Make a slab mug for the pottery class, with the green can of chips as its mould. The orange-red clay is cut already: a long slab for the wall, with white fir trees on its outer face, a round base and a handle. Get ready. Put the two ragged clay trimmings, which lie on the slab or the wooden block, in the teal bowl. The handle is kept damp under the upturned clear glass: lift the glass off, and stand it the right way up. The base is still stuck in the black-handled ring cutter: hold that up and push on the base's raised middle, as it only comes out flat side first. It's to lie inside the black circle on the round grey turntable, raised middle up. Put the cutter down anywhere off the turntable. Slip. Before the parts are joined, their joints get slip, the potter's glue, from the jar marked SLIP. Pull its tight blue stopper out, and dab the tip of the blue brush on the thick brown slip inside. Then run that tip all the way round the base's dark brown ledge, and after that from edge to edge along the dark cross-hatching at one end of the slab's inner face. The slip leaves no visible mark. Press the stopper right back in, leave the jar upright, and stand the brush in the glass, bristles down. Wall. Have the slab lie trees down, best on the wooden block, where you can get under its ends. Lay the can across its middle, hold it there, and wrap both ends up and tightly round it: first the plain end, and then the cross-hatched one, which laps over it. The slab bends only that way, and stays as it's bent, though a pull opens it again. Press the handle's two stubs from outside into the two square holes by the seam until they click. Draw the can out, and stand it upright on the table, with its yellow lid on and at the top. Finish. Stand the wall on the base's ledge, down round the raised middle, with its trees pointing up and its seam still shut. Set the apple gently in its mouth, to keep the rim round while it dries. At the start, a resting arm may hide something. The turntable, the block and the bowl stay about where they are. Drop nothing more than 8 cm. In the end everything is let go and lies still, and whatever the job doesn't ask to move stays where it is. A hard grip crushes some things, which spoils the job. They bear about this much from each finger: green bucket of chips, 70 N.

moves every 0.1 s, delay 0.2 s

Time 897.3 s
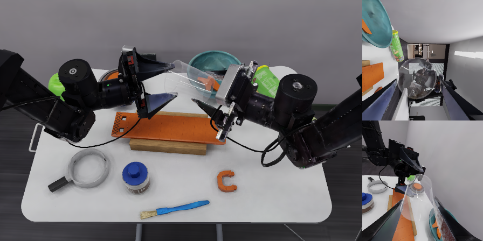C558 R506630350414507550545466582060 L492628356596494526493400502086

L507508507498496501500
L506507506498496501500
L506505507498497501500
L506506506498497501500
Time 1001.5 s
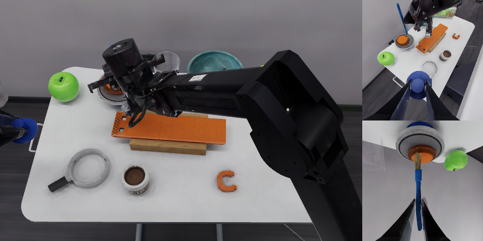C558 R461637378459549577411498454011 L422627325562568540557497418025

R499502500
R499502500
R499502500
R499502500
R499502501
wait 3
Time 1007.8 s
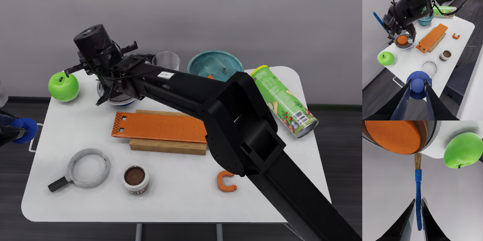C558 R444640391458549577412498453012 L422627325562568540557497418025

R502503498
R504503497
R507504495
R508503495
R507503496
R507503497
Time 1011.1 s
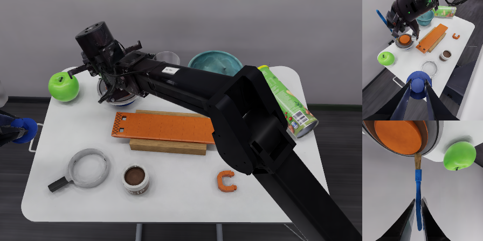C558 R448639388460553575412500453012 L422627325562568540557497418025

R498486504503500503490
R498485504503501503490
R498485504503501503490
R498486504503501503490
R498486504503500503490
R498486504503500503490
R498486504503501503490
R498486504503501503490
R498486504503501503490
R498486504503500503490
R498486504503500503490
R498486504503501503490
R498479503503501503490
R499473503503501503490
R500464497503500503490
R502456492504500504490
R503463480503500504490
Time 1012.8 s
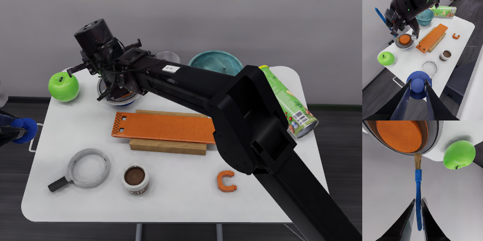C558 R448637388460554574412500453011 L422627325562568540557497418025

R505476470502500503490
R503485476502500503490
R503487477503500504490
R506488475503501504490
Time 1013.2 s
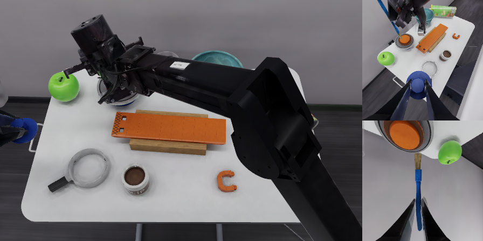C558 R450630379459554573413500451011 L422627325562568540557497418025

R506489472503501504490
R503489473503500505490
R503490477503500505490
R503490482503501505490
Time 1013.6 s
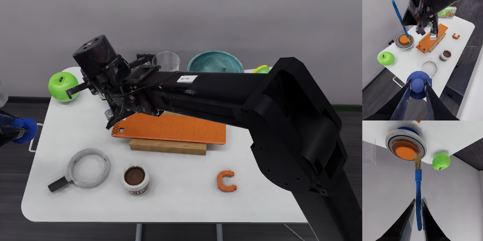C558 R453631367458555572413500450011 L422627325562568540557497418025

R502490486503501504490
R500492491503501504490
R500493495503501504490
R499493497503501504490
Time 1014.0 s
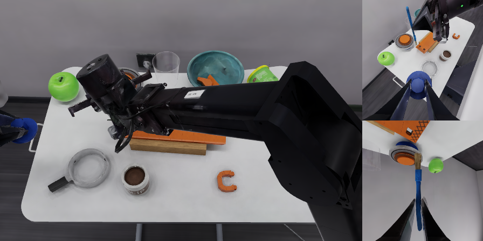C558 R455633359457555572414500449011 L422627325562568540557497418025

R499492498503501504490
R498491499503501504490
R498490501503501504490
R498492503503502504490
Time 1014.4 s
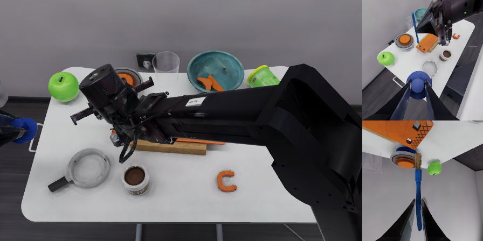C558 R456635356457555571414499449011 L422627325562568540557497418025

R497493504503502504490
R497493504503501504490
R497493503503501503490
R497493503503501503490
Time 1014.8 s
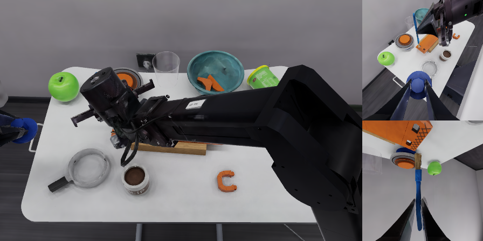C558 R456635355457554572414499449011 L422627325562568540557497418025

R497493503502501503490
R497493504502501503490
R497493504502501502490
R497493504502501502490
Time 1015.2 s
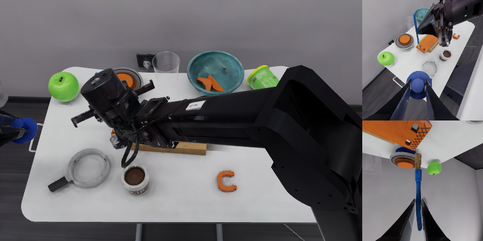C558 R456636355456554572414498449011 L422627325562568540557497418025

R497493504502501502490
R498493504502501502490
R498494503502501502490
R498494503
R498494503
R498495503
R498495503
R498494503
R498494503
R498494503502501502490
R498494503
R498494503
R498494503
R498494502
R498496502
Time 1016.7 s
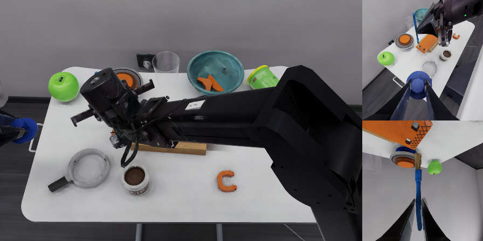C558 R456635356457553573414499450011 L422627325562568540557497418025

R498497501
R499498501
R499498501
R499498501
hold
R505509509
R512519518
R510519514
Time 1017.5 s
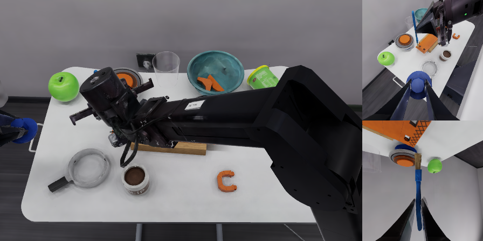C558 R456634356456552574413498450011 L422627325562568540557497418025

R505511506
R497508499
R497514498
R499514496
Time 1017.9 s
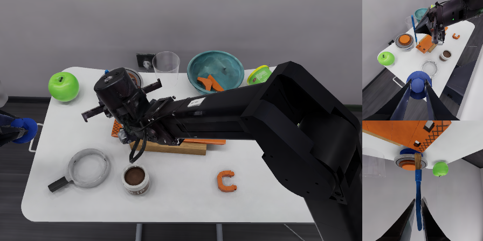C558 R459640361458552574413498452011 L422627325562568540557497418025

R499506495
R499499495
R499492495
R499493493
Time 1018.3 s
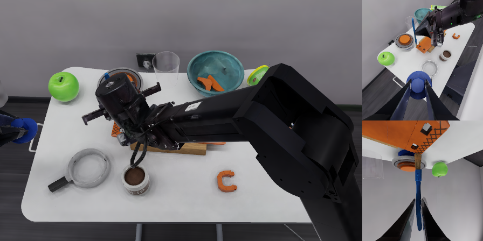C558 R459642361457550575413497451011 L422627325562568540557497418025

R499494492
R498502494
R500511497
R500509497
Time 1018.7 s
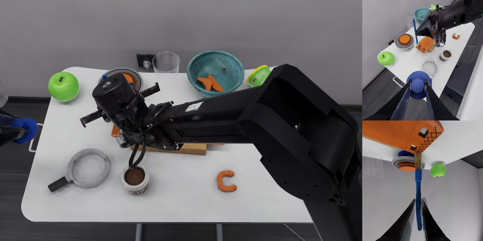C558 R458641358457552574413498450011 L422627325562568540557497418025

R500506496
R501499495
R501492496
R501493493
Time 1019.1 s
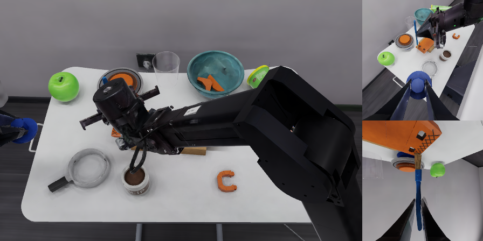C558 R458642358456550575413498451011 L422627325562568540557497418025

R499494492
R499503494
R501512497
R501509498
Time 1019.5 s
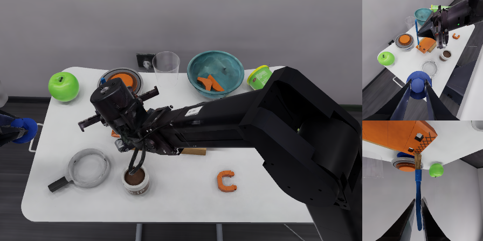C558 R458641356456552574414498450011 L422627325562568540557497418025

R501505497
R501498496
R501492496
R501493494
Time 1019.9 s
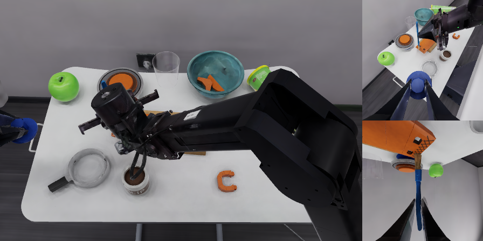C558 R458642355456550575413498450011 L422627325562568540557497418025

R499494493
R499503495
R501511497
R501509497
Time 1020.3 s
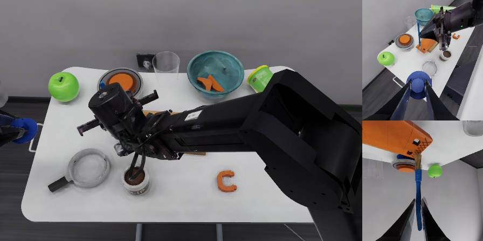C558 R457641353456552574414498450011 L422627325562568540557497418025

R501505496
R501499496
R501492496
R501493494
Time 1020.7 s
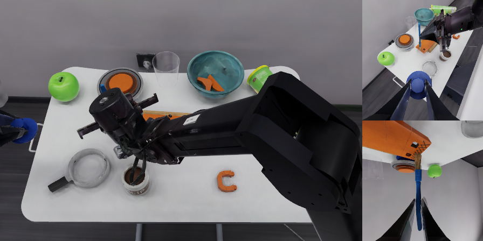C558 R457642353456550575413498451011 L422627325562568540557497418025

R499494492
R499503494
R500511497
R501509498
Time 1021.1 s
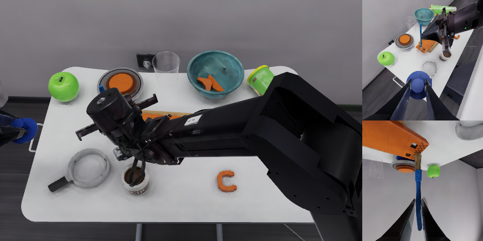C558 R457641351456552574414498450011 L422627325562568540557497418025

R501505496
R501499496
R501492496
R501493494
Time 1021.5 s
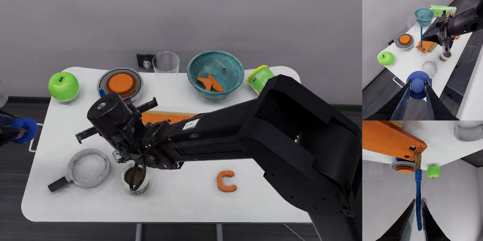C558 R457642350456550575413498451012 L422627325562568540557497418025

R499494492
R499503494
R501511497
R502509499
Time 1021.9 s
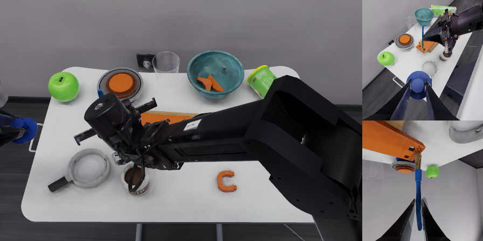C558 R457641348456552574414498450012 L422627325562568540557497418025

R501505497
R501499496
R501492497
R501493494
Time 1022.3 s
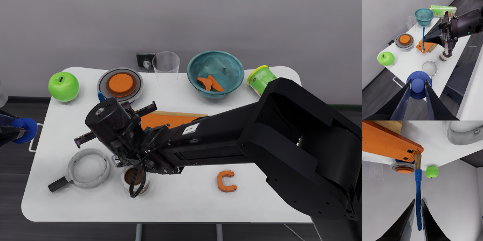C558 R457642348456550574413498450012 L422627325562568540557497418025

R500494493
R499503494
R501511497
R502509500
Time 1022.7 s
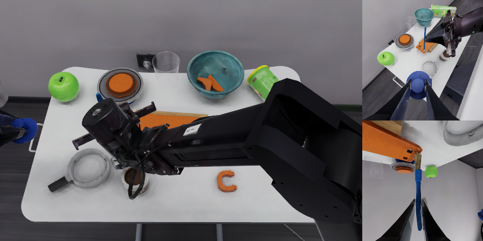C558 R457641346456552574414498450012 L422627325562568540557497418025

R501506498
R501506495
R501498496
R501491497
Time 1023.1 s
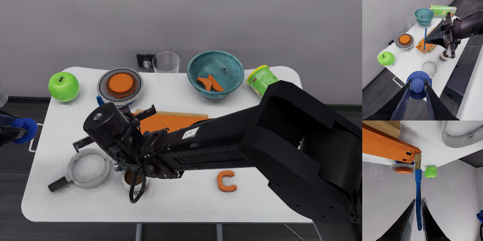C558 R457642346456550574413498450012 L422627325562568540557497418025

R501490497
R500488498
R499492499
R500495499
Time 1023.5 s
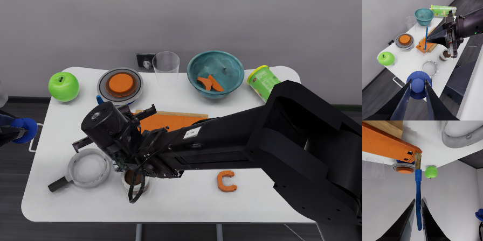C558 R457640345457552574413499450012 L422627325562568540557497418025

R500497499
R500497499
R500497500
R500497500
R500498499
R500498499
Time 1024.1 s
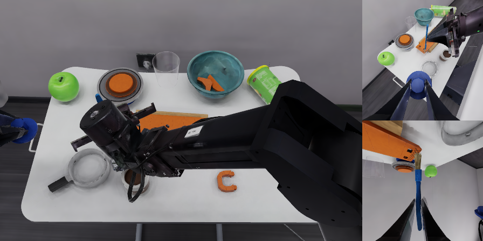C558 R457639345457552574413499450012 L422627325562568540557497418025

R500498500
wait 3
R500492499
R499485500
R500472502
R502464504
R502475504
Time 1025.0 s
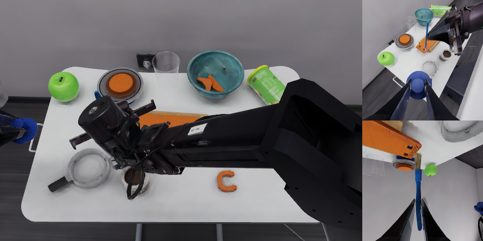C558 R457635345457552574413498450012 L422627325562568540557497418025

R508484514498501499490
R514490522496502498490
R512491518497502499490
R514495521497502500490 L503501499500502500490
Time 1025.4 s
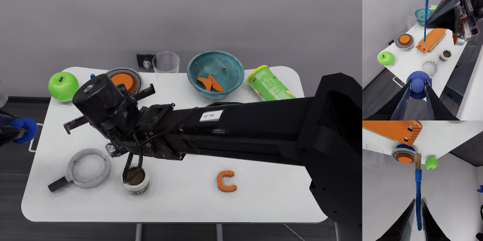C558 R458626348457552573413497451012 L422627325562568540557497418025

R514500524496501499490 L506503499500504500490
R518501530496503499490 L508504499500505500490
R519504532496503499490 L513508497500508500490
R517507530495502498490 L518511497500511500490
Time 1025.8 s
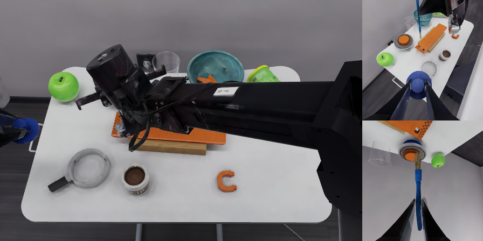C558 R464623358460555573411495455012 L423628325562568538555497416025

R517507530495502498490 L519511497500512500490
R518505531495503498490 L520511497501513500490
R518506531495502499490 L522513496501514500490
R517506530495502499490 L522513496500514500490
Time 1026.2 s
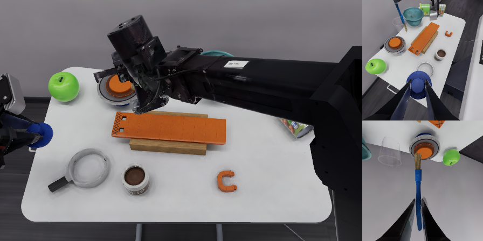C558 R471623370464559572409493460012 L429631324567568529543496410025

R518507530495502498490 L522513496500514500490
R518506530495502498490 L523513496501515500490
R518507529495502498490 L522512496501514500490
R518507530495502499490 L523513496501515500490
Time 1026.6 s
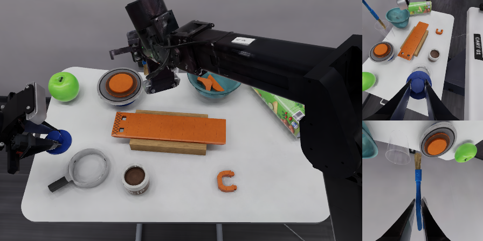C558 R478624383467563571407492464012 L437636322572568516526496404025

R518507530494502499490 L525514495501517500490
R514506523495502499490 L520512497501514500490
R511506516496501498490 L521512497501514500490
R505506510497500499490 L522512497501514500490
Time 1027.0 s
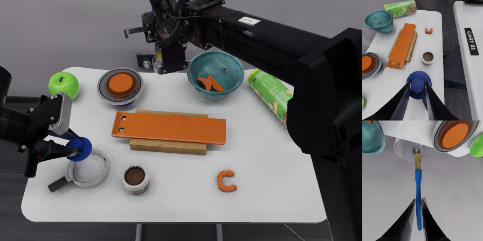C558 R485624395471566569405490469012 L446641321574568502507496400025

R504506508 L520511497501513500490
R503505504 L516510498501511500490
R501504501 L514509498501510501490
R499503500 L512508497501508501490
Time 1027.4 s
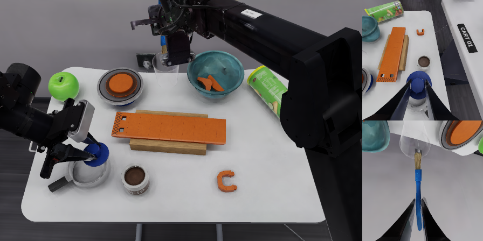C558 R488625399472568568405490471012 L453645320574567490490496401025

R499503500 L509506498501507501490
R499503500 L507505498501506501490
R499504500 L505505498500504501490
R499504500 L504505498500504501490
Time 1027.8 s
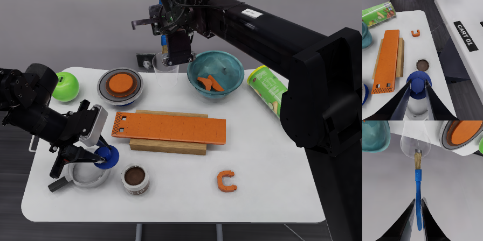C558 R488625399472568567405490471012 L458647319572567483480497402025

R499504500 L505505499500504500490
R499504500 L506505499500505500490
R499504500 L504503498500504500490
R499504500 L502501498
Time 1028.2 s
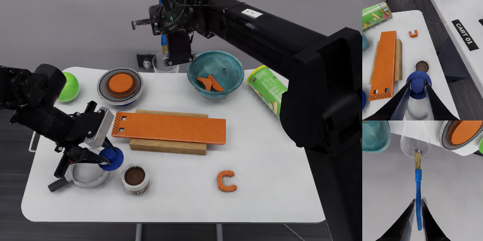C558 R488625399472568567405490471011 L460649319571567480476497403025

R499504500
R500502500
hold
hold
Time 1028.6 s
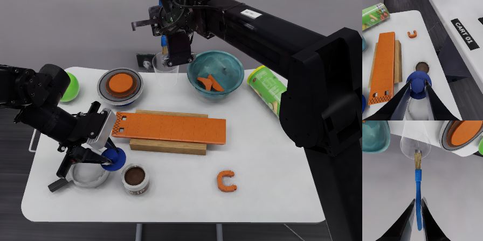C558 R488626399472569567405490470011 L461649319571567479473497404025

hold
R501507500 L505504497
R501513500 L510506495
R501524500 L519511492
R501529501 L524513490
R500532501 L521514493
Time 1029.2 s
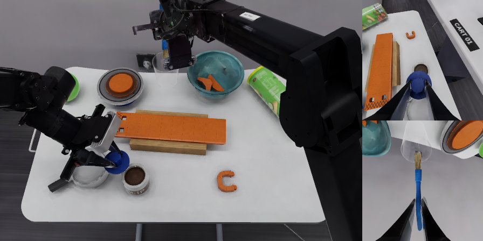C558 R488629399472569567405491470011 L463650317571567477472497404025

R500529501 L513512498501497500490
R499519501 L506509501
R499514502 L502506502
R499512502 L501505501
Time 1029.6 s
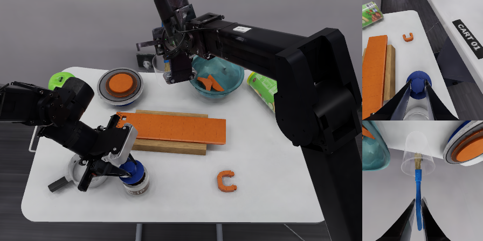C558 R489641398472570566405491470011 L470655314571567477472497404025

R500513501 L500504501
R501513500 L500504501
R500508500 L500503501
R500507501 L500502501
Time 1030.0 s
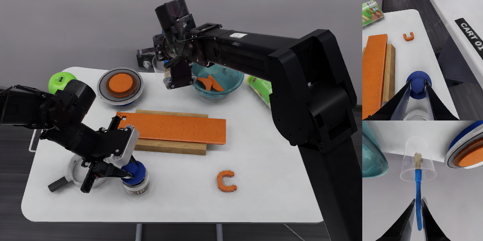C558 R488646399472569567405491470011 L471656314571567478473497404025

R500507501
R500509500
R500508500
R500505500
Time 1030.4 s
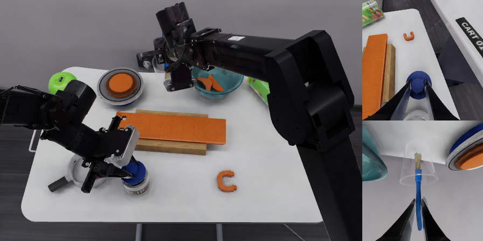C558 R489648399472569567405490470011 L471657314571567479473497404025

R500504500
R500503500500500500534
R500503500500500500534
R500502500500500500526
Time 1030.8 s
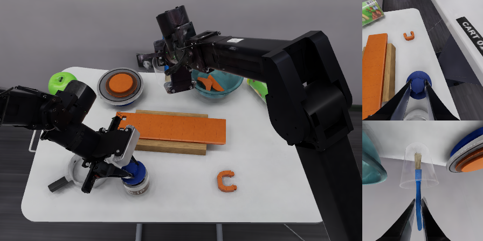C558 R489650399472569567405490470015 L471657314571567479474498404025

R500502500500500500507
hold
hold
hold
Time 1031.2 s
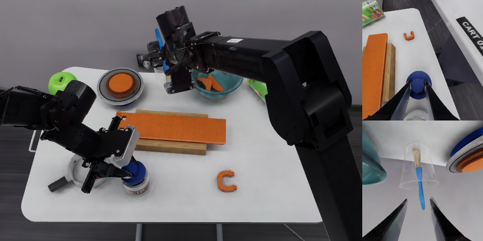C558 R488650399472569567405490470044 L471657314571567479474498404025

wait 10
R502493496 L500501500
R503485493 L500502500
R505471488 L499503500
R505459485 L500504500
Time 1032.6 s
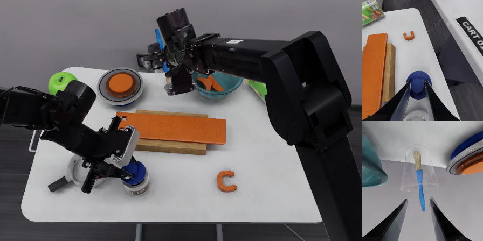C558 R489651398472570566405491470044 L471657314571567479474497404025

R504463485 L500504500
R508472485498504502540 L500505501
R513478485495508504540 L500506501
R518487489492513508530 L500507501
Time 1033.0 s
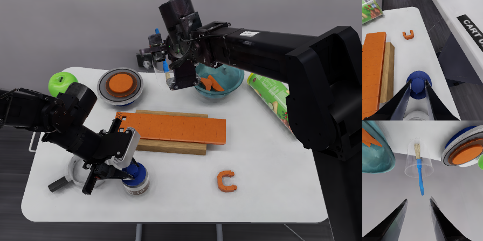C558 R491639393471569567405490470051 L471659314571567479474497404025

R520494494491516511511 L499508500
R521502496490517512500 L499509500
R520504496490517512500 L498509500
R518501496490517512500 L498509500
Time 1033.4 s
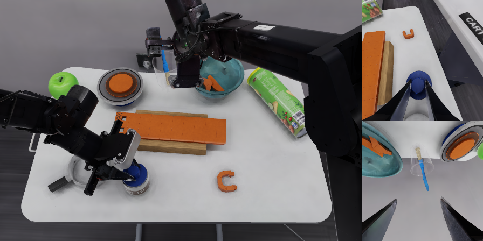C558 R497636390474572564403479485087 L471660314572566479474498404025

R518501496490518512500 L497509500
R519501496491518512500 L496509500501500504490
R518500496491518512500 L496509500501500504490
R517501496491518512500 L496509500501500504490
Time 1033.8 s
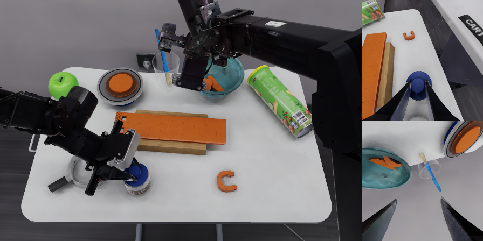C558 R504639389478577560406466509087 L472661315574564479474498403025

R517502496491519512500 L496509500501500504490
R518501496492519512500 L495509500501500505490
R518501496492519512500 L495509500501500505490
R518501496491519511500 L495509500501500505490
